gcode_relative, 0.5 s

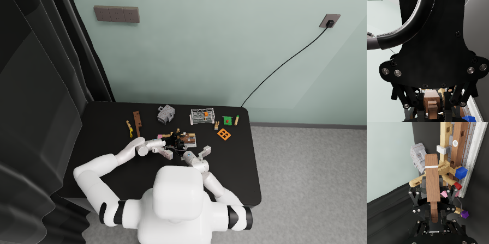R 429 13 176, 75 43 -50, -55 -1 -84, 21. L 479 -17 146, 38 -90 -21, -54 -2 -84, 23. Camera -137 -11 1309, 53 0 -85, 3 -100 3

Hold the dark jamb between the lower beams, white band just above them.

T1 G91 G1 X-4.5 Y-3.1 Z3.2 A-0.2 B-0.4 C-0.4 S23.2
T2 G91 G1 X0.6 Y0.0 Z0.4 A0.0 B0.0 C0.0 S0.0
